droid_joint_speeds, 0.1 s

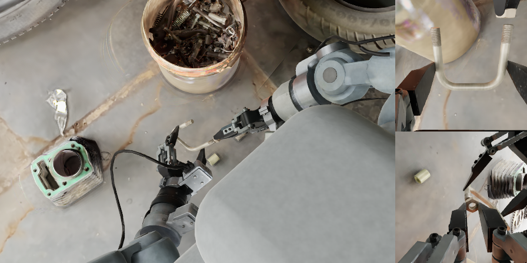R joints -83 34 -10 104 -72 18 -2, 211 -98 132, 29 70 -65, 32 57 75, 14. L joints 23 -53 93 -96 -14 7 -37, 249 -51 111, 47 -70 -54, -84 -16 -52, 74. Camera 95 66 1445, 12 -10 -99, -67 -75 0

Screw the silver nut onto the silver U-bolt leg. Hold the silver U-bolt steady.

[-0.01, 0.01, -0.01, -0.03, 0.00, 0.01, 0.03, 1.00, 0.04, 0.02, -0.02, 0.01, 0.01, 0.02, -0.01, 0.68]
